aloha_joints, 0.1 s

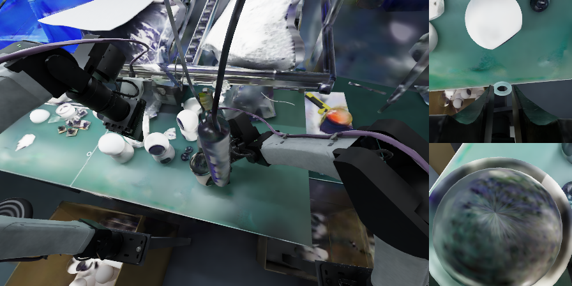R joints 44 125 75 3 -59 -38, 247 87 174, -35 86 -37, 93 35 -7, 82. L joints -14 89 87 -73 -1 -2, 283 272 325, 26 -5 -96, -22 -98 -1, 19. Camera 60 -24 695, 49 16 -86, 13 -99 -11
[-0.249, 1.557, 1.525, -1.278, -0.014, -0.028, 0.22, 0.773, 2.173, 1.310, 0.049, -1.036, -0.657, 0.94]

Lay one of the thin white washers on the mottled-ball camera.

[-0.250, 1.568, 1.551, -1.256, -0.006, -0.014, 0.08, 0.808, 2.189, 1.320, 0.177, -1.003, -0.578, 0.46]
